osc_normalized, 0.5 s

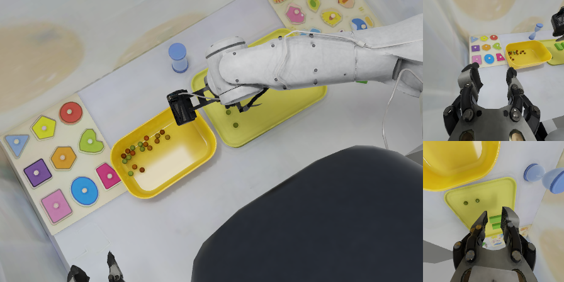R 429 -155 91, 19 -2 -98, 96 -19 19, 29. L 247 251 187, 91 -21 -35, -20 -98 5, 54. Camera 191 24 1025, 16 -10 -98, -55 -84 0

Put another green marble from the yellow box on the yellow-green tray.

[-0.015, 0.467, 0.003, -0.011, -0.130, -0.046, 0.76, -0.005, 0.042, 0.005, 0.069, -0.035, 0.022, 0.09]
